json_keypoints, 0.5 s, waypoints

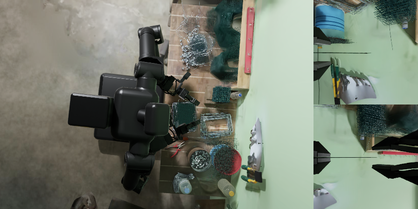R 327 -12 263, 85 52 0, 0 0 100, 2. L 306 101 263, 88 -48 0, 0 0 100, 30. Camera 47 57 2085, 1 0 -100, 99 11 1
{"right": {"points": [224.8, -74.8, 262.5, 327.0, -11.8, 251.7, 327.0, -11.8, 273.5]}, "left": {"points": [200.9, 158.3, 262.8, 306.2, 100.9, 287.9, 306.1, 100.7, 237.9]}}

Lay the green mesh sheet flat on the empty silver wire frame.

{"right": {"points": [225.4, -74.3, 263.4, 327.5, -11.2, 253.6, 327.5, -11.2, 273.6]}, "left": {"points": [239.4, 138.7, 262.6, 344.6, 81.0, 285.7, 344.6, 80.9, 240.1]}}
